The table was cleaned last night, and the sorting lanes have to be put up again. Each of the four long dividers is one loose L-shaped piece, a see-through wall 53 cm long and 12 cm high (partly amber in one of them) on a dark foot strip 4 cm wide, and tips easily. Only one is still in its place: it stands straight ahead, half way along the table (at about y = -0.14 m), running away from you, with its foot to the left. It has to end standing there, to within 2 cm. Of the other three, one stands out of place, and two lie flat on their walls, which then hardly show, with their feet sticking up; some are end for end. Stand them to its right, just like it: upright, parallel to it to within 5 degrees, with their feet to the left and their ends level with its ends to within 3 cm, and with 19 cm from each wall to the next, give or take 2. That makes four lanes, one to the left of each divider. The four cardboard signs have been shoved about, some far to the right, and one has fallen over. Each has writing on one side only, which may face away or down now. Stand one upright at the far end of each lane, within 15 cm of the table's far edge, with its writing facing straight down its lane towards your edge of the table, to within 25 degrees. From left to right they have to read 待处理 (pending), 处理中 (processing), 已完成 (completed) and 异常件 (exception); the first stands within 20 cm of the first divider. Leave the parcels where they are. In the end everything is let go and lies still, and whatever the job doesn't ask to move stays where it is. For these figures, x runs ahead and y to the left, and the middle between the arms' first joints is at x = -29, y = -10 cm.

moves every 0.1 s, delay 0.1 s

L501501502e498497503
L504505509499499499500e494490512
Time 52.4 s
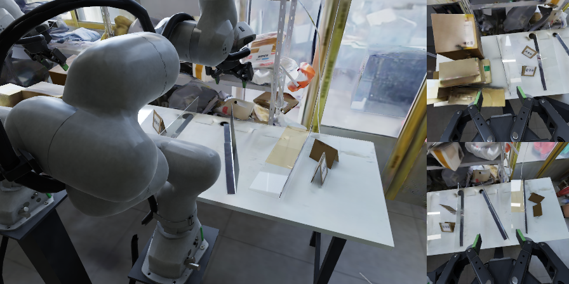C535 R517601469517586548594500467087e454562330 L344607525516588545595499470087e313560379

L509511520498498499500e489478526
L515518530497497498500e485468541
L520524536497497498500e485464553
L524531539497497499500e489464561
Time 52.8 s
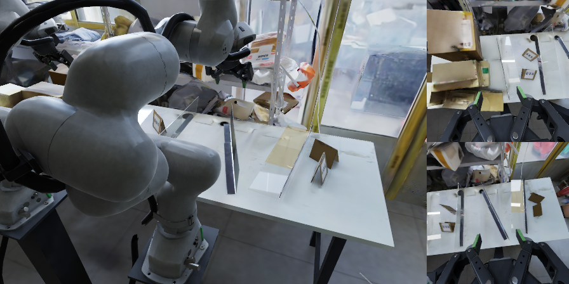C535 R517601469517586548594500467087e454562330 L348612533516589543596496473087e311552390

L529539540497496500500e496465570
L534545539497496501500e505469576
L536550535498497501500e515475576
L537552530499498502500e524482572
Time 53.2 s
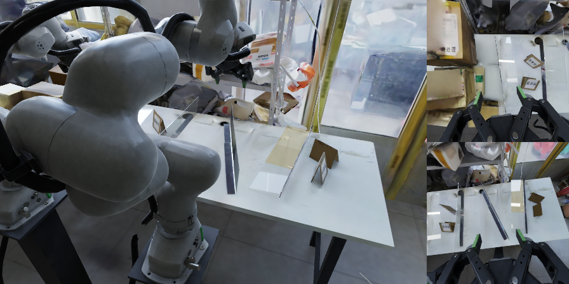C535 R517601469517586548594500467087e454562330 L361630548514591539598495479087e311539417

L536552524e531489567
L534550519501500503500e535495559
L529545513e536500548
L524538508501501502500e533503537
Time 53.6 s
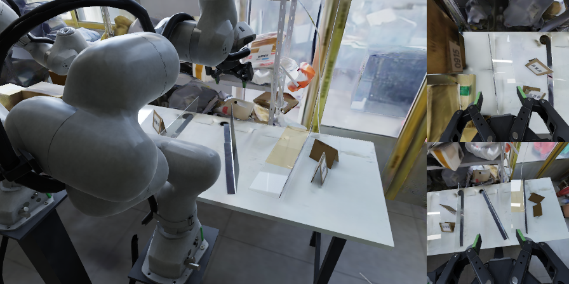C535 R517601469517586548594500467087e454562330 L375651556510592539598498479087e323535442

L517527505501501502500e526504525
L509515503e515503514
L504504502e505501505
hold
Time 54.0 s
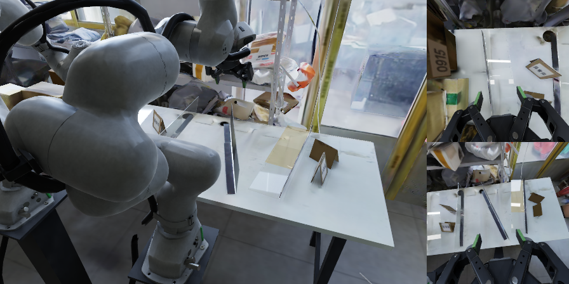C535 R517601469517586548594500467087e454562330 L382661558509592539598500479087e333535452

hold
hold
hold
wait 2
L493511501494500501460
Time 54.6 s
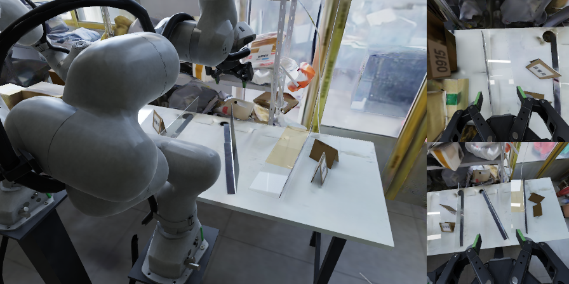C535 R517601469517586548594500467087e454562330 L382661558509591540598500479087e333536453

L485521502487500503460
L478534505479501504460
L478538506475501505466
L482537506479500504476
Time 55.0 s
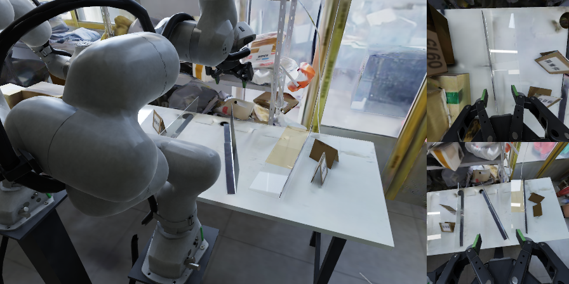C535 R517601469517586548594500467087e454562330 L374671558504598519598500479059e340538458

L487532506485500503485
L494528501492501501495
L497527500496500500500
L502524501499500499460
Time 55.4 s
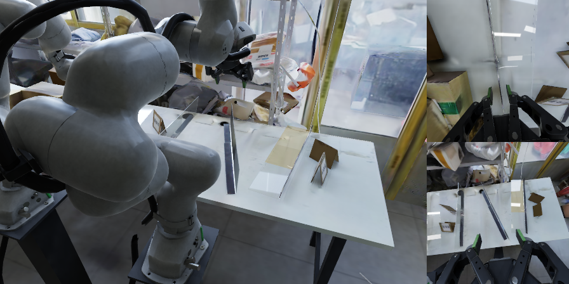C535 R517601469517586548594500467087e454562330 L368684560499600501598501478040e351544470

L502523500500500499460
L501513501500500499464
L501505501500500499474
R501515509499498500463 L502499500499500499483
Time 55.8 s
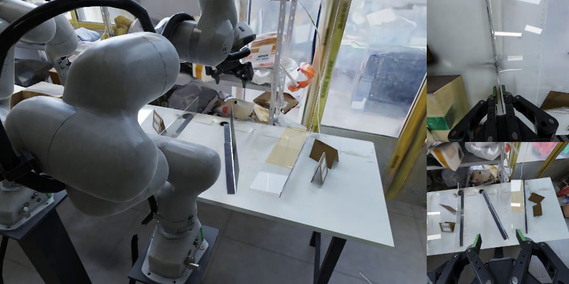C535 R517601469517586548594500467087e455561331 L369691560499600500598501478012e355548474

R503530518497496500463 L501500500499500499493
R505551531496493501464 L501500500500500499495
R507557537495491501475 L501500499500500500495
R507562538495491501485 L501486499500500500495
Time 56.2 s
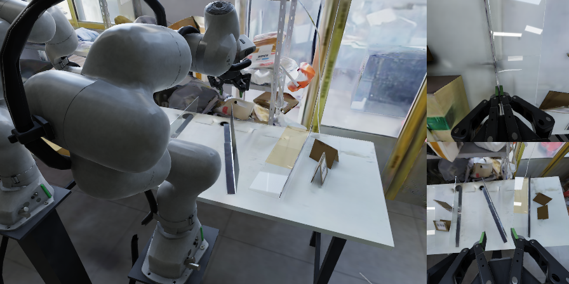C535 R518615477513588545597499474061e460553340 L369691560500600500598500478005e354547473

R507561538495491501494 L501471499
R507560538496491501500 L500449499
R507559539496491502500 L499440498
R507558538496491501500 L499436498
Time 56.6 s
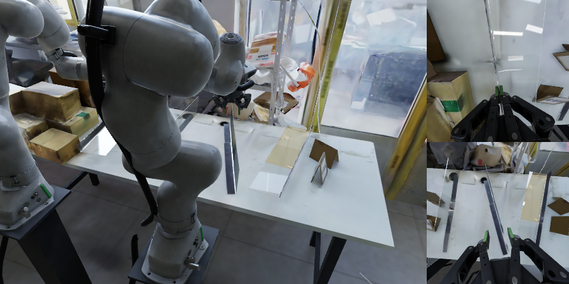C535 R520641492506592540599499487050e475538366 L369677560500600501598500478005e348542467

R507556536495491501500 L500437498
R505541528497494501500 L500452499
R504528520498496501500 L500466499
R502510508 L501487499
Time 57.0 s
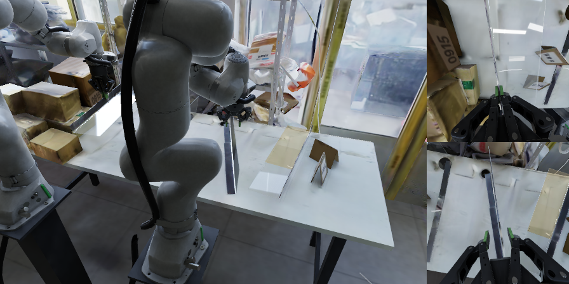C535 R522662505501594534600500497050e483535396 L369654560500600501598500479005e337537457

R501503502 L501496499
hold
hold
hold
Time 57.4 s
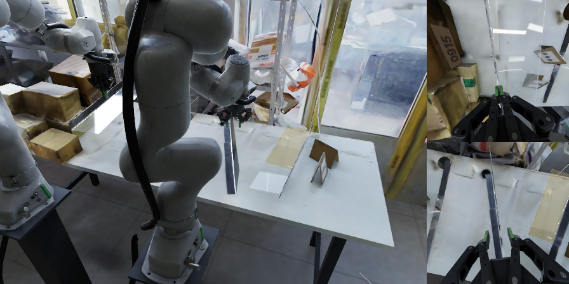C535 R523663506501594534600500498050e483535401 L369652560500600500598501479005e336537456

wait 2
R501508498489500500500
R501515497478500500500
R505521501474501499500
R503522504478501500500
R501524501488500501460
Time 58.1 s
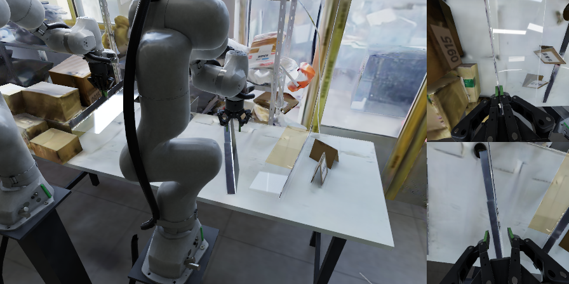C535 R523670505500600507600500498050e482537411 L369652560500600500598501479005e336537456

R501521502496500500460
R500511501501500500460
R500504500500500500463
R500499502500500500473 L516500495499501498494
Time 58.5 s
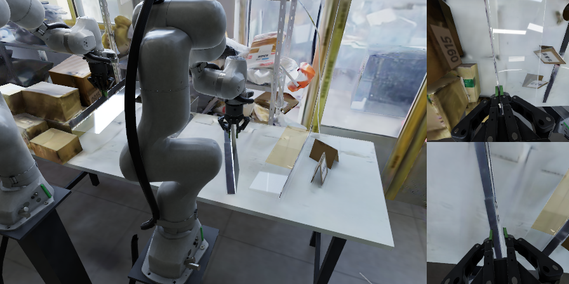C535 R523677505500600500600500498023e481540420 L369652560500600500598500479005e336536456

R499500500500500501483 L531500489499501496495
R499501500500500500492 L548501482498501494495
L552501481498501493494
R499488500 L554502481498501493494
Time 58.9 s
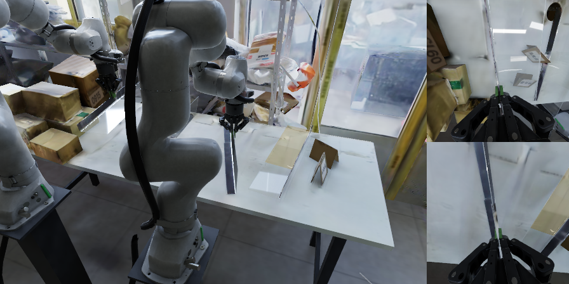C535 R523676505500600500600500498004e481540419 L383652554506600498597494477005e337537455

R499475500 L553502482498501493494
R499453500 L553503482498501493494
R500443500 L554502482498501493494
R503439499 L554502482498501494495
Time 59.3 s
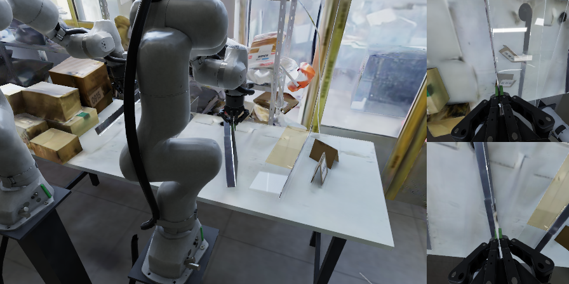C535 R523664505500600500600500498004e482538411 L406652546516599494595483475005e342537455

R505440498500501500497 L554502482498501494494
R522451492500504500497 L554502483498501493494
R537462486500505500497 L554502482498501493494
R550483482499506500497 L554502483498501493494
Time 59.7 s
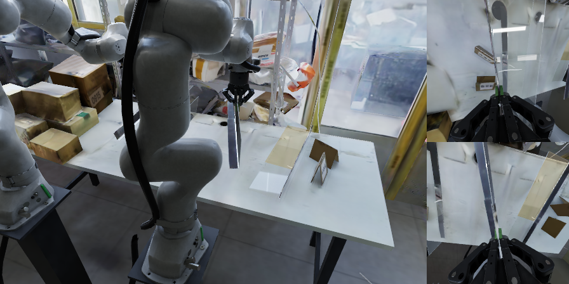C535 R529641503500600500600500494004e483535399 L428652537525596491593473474005e349539456

R551494482500507500497 L554502483498501493494
R551500483500507500497 L554502483498501493495
R553499483500507501497 L554502482499501493494
R552498484500507501497 L555502482499501493494
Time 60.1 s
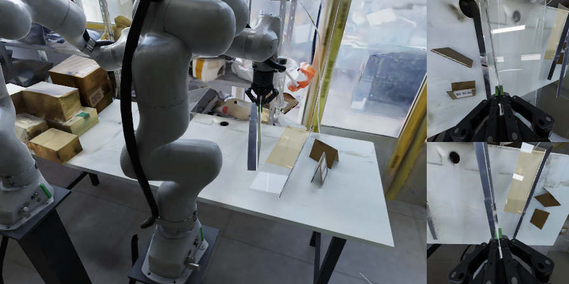C535 R551639494500600500599499484004e486535399 L451653529535593487589463473005e357541457

R552499484500507500497 L554502482498500493494
R552500484500507500497 L554502483498501493494
R552499484501507500497 L554502484498501493494
R553499484501507501497 L555502483498501493494
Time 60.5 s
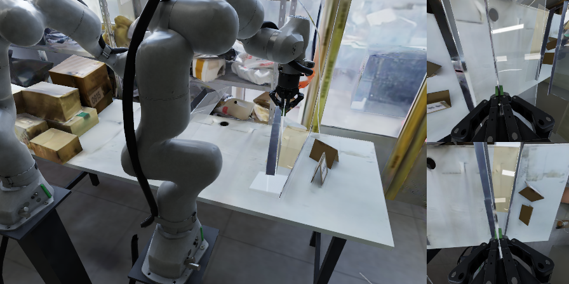C535 R573639486501600499596499473004e489537406 L473653520543589484584454473005e366546458

R552499484500507501497 L555502483498501493494
R540499489500505501497 L555502483498501493494
R529499494500503500497 L555502482498501493494
R511498499 L555502483498501493494
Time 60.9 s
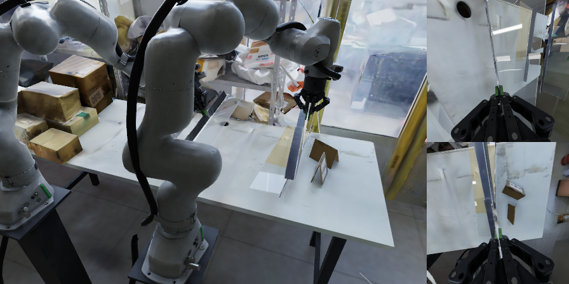C535 R592639479500600499593500464004e494541414 L496653512552583480579445473005e375552460

R505498500 L555502483498500493494
R500499503 L555502483498500493494
R500499503 L556502483498501493494
R500500502 L556502483498501493494
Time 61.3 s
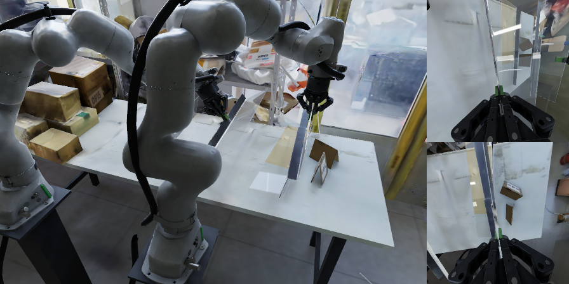C535 R594639478500600499593500463004e495541416 L518654504559577477572436473005e386562461

L555502485498500493494
L542502488499500495494
L531501492499500496494
L513500498
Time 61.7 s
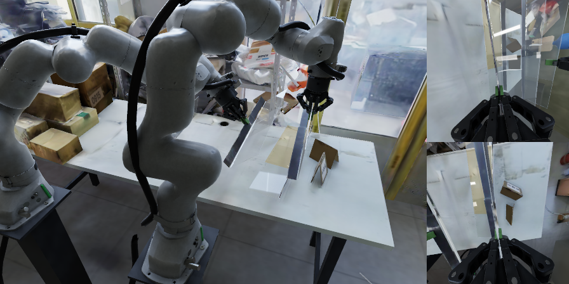C535 R593639479500600499593500463004e495541416 L537654497565571474566430474005e394574462

L504501501
L499502502
L499501502
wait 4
L499515500499500499494
L499529500498500497494
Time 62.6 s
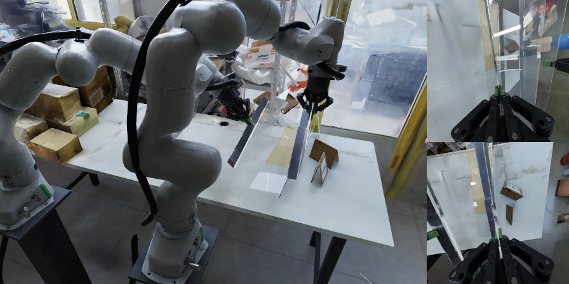C535 R594639479500600500593500463004e495541416 L539655497566570474566429474005e396577463

L500543501498500494494
L501545502498500493494
L501544501498500493494
L500545501498500493494
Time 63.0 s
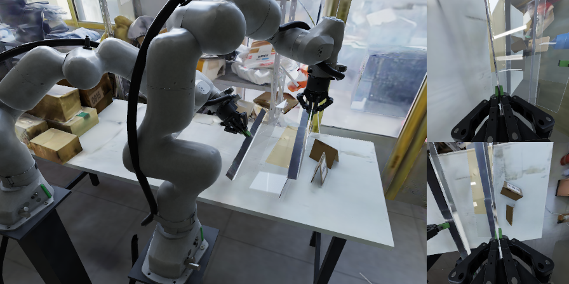C535 R594639479500600500593500463004e495541416 L539672497570565472561424476005e397584468

L501539501498499493494
L501533501498499494494
L502524501499500496495
L502521501499500497495
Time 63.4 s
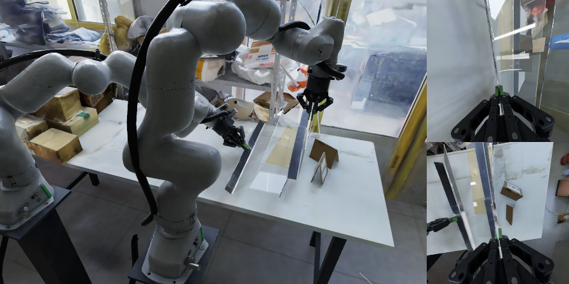C535 R594639479500600500593500463004e495541416 L538687497575559470555419479005e399593473

L502515501
L501511500499500497495
L501507500
L501507500
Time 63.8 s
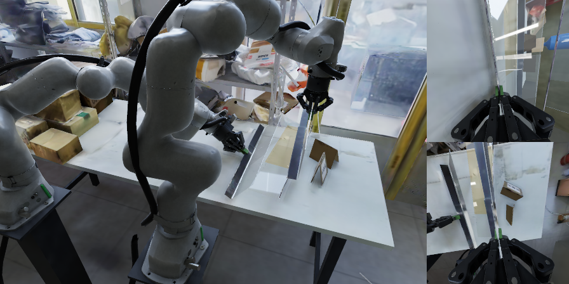C535 R594639479500600500593500463004e495541416 L538693497577556470553417479005e399598475

L501506500
L501506499
L500506500
L499506500
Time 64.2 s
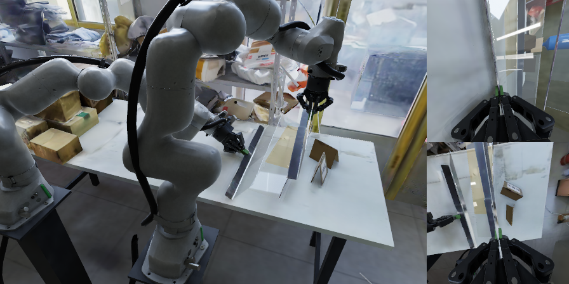C535 R594639479500600500593500463004e495541416 L539694497577555469552417480005e399600476

L499506500
L499506499
L499506499
L499506500
L499506499
L499506499
L499506500
L499506500
L499506499
L499506499
L498506499
L496505500501500503514
L494505501502500505507
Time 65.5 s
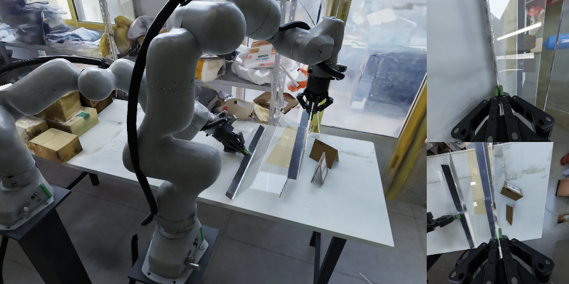C535 R594639479500600500593500463004e495541416 L539694497577555469552417480006e399600475

L492506502504500511506
L494505501506500515500
L495506501507500518506
L495506500507500519506
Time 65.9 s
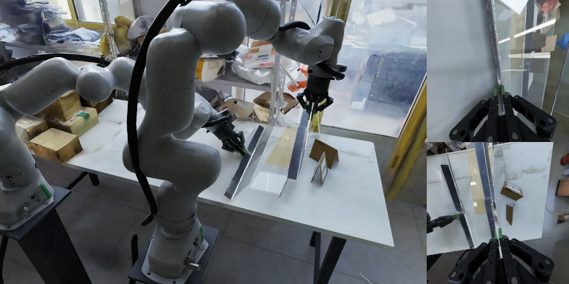C535 R594639479500600500593500463004e495541416 L537695498568568473563427475013e401597470

L494507502507500519500
L494506503508500519500
L496506503507500516500
L497506503505500514500
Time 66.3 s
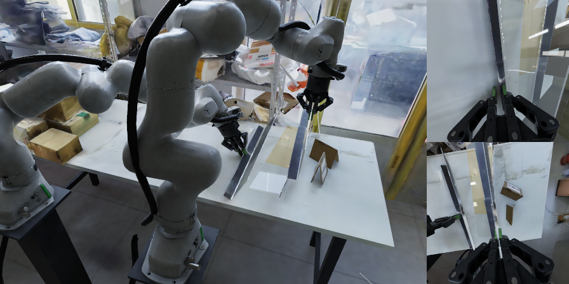C535 R594639479500600500593500463004e495541416 L535695498549585481579448469018e405598462

L498505503503500507500
L499504502
L499503500
L499502499
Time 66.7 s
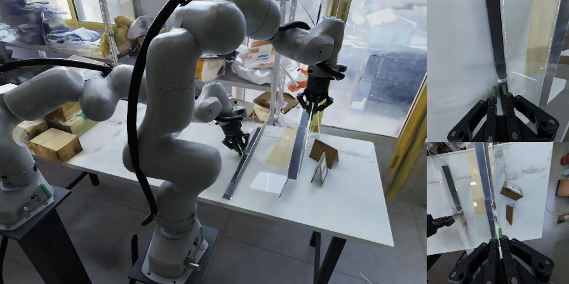C535 R594639479500600500593500463004e495541416 L535697499541590484584456467018e406602460

hold
L499502499
L499502499
hold
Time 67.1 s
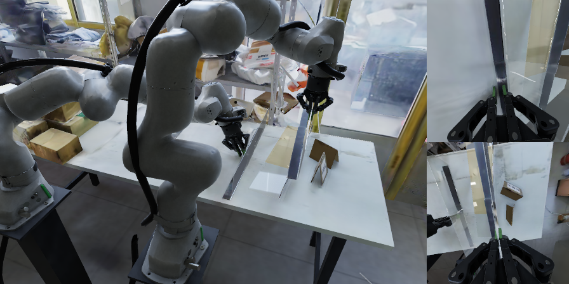C535 R594639479500600500593500463004e495541416 L534697499541590484584456467018e406601460

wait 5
L491496504
L482491508
L475475510
L475463508
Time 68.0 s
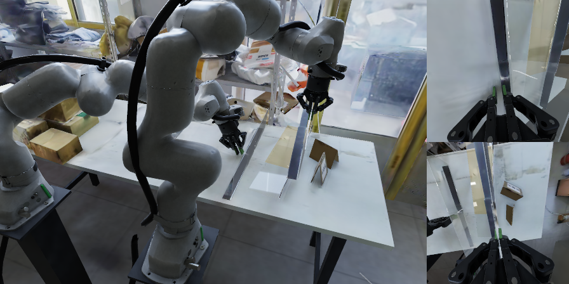C535 R594639479500600500593500463004e495541416 L530694501541590485584456467018e404595460

L479449505
L482443504
R484500506 L482438504
R467500512 L480438504500500502500
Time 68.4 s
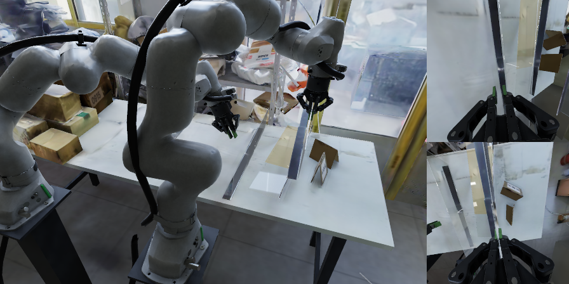C535 R593639479500600500593500463004e495541415 L522672504542589484583455467018e397576459

R448499517 L460457507502500504522
R444499517 L443475511504501505522
R444500517 L430490512505501504518
R444501519 L432490512505501503509
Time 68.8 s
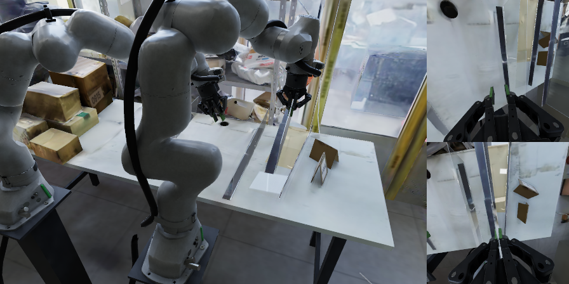C535 R573638487499600500593501463004e490538407 L505655508538592487585460465035e385559456

R444501519 L431492512505501504500
R444500518 L432492513505501505500
R445500518 L432492513505501505500
R444500519 L433491512505501504500
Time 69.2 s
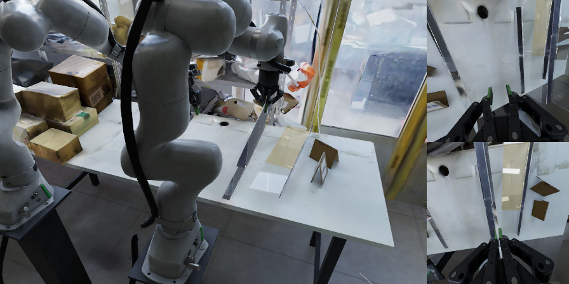C535 R550638495499600500593500463004e486535400 L477652513532594492586467462040e367545453

R444501519 L432491513505501504500
R444500519 L432491513505501504500
R445500518 L432491514506501504500
R444500519 L433491513506501504500
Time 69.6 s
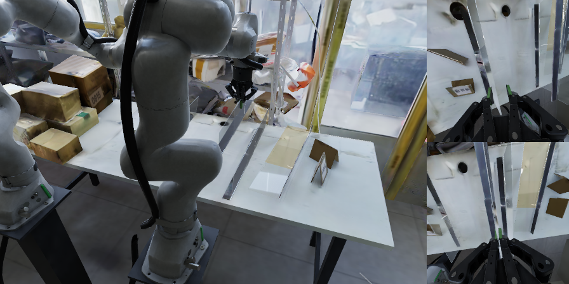C535 R526638503500600499593500463004e483535398 L448648519527596498587475459040e348538450

R444501519 L433491513505501504500
R444501519 L433490514505500505500
R460520514 L432490514505501505500
R474538510 L432490513505501505500
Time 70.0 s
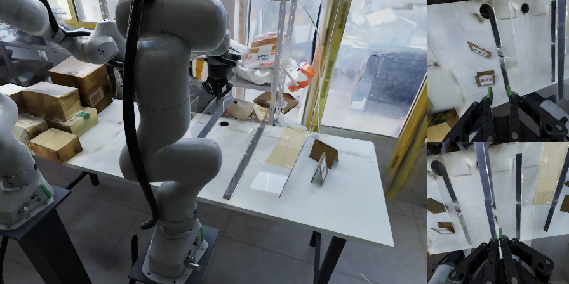C535 R503639511500600499593500464004e480535400 L421644525522597504588482456040e329535445

R492553504 L432490513505501504500
R497553502 L432490515506501504500
R499547501 L432490514505501505500
R500545501 L431490514505501505500
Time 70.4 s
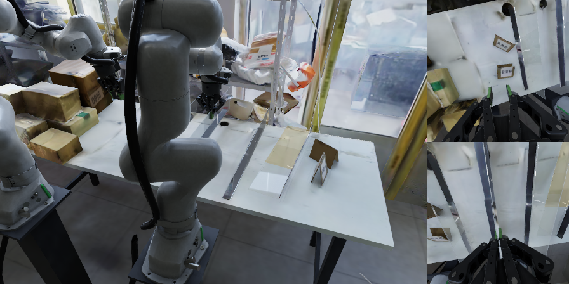C535 R499659513500600499593500463004e478537410 L393641530517598511588490454040e312536436

R499536501 L435490514505501505500
R499528500 L437490513505501504500
R499516500 L453493510504500504500
R500510500 L467494508503500503500
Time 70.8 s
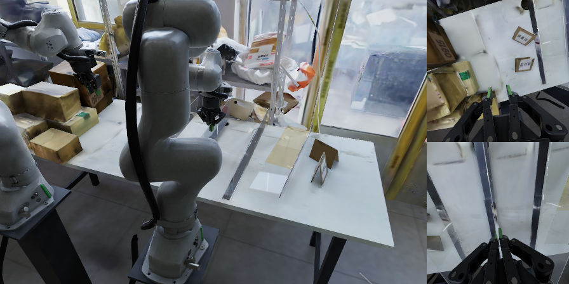C535 R499673513500600499593500463004e477539418 L367637535512598517588497453040e301540427

R500506500 L486498504
R499505500 L494499503
R499503500501500500537 L498498502
R499502500501500500537 L499498502
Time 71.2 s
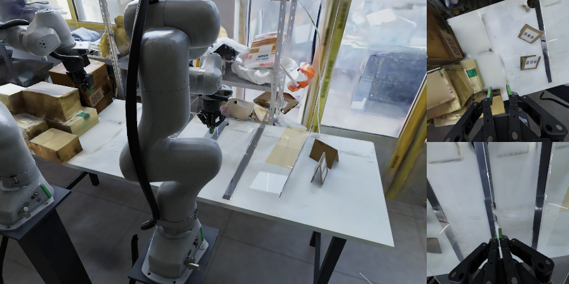C535 R499676513500600499593500463004e477540420 L361637537511598518588499453040e299541424

R500501499500500500535 L499498502
R499501498500500500525 L499498502
R499501499500500500516 L499498502
R499501499500500500507 L499498502
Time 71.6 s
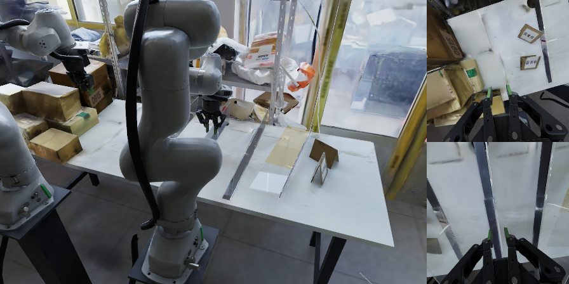C535 R499676513500600500593500463037e477540420 L361637537510598518588499453040e299541424

L499499501
hold
hold
hold
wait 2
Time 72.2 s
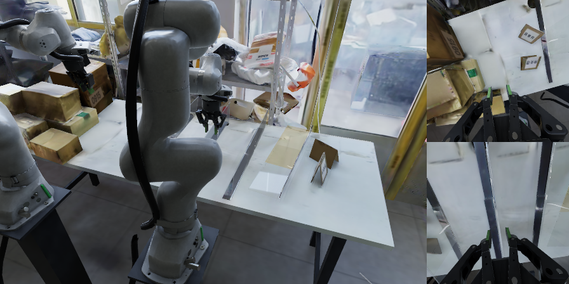C535 R499676513500600500593500463040e477540420 L361636537510598519588500453040e299541424

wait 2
R500485500
R500469500
R508452495500500500523
R516448491499500500523
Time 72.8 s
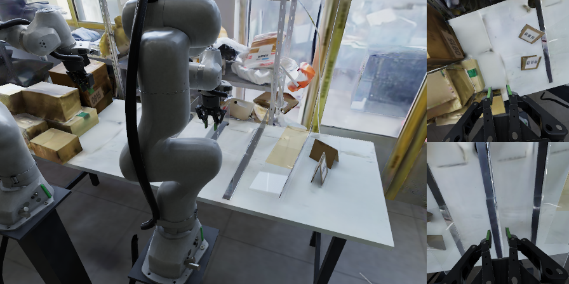C535 R499668513500600501593500463041e478539416 L361636537510598519588500453040e299541424

R539470481499500500521
R555491475499500500512
R566506470
R562503472500501499500
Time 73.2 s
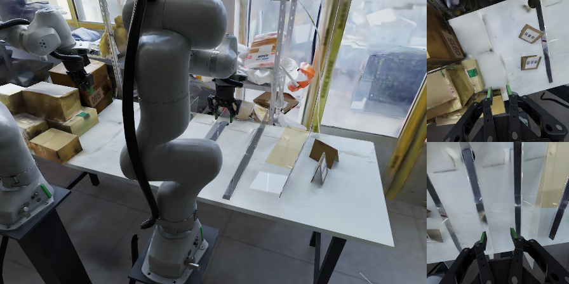C535 R516658505499600500593500462063e481536406 L361636537510598519588500453040e299541424

R559499474
R561500472
R562501472500501500500
R561501474
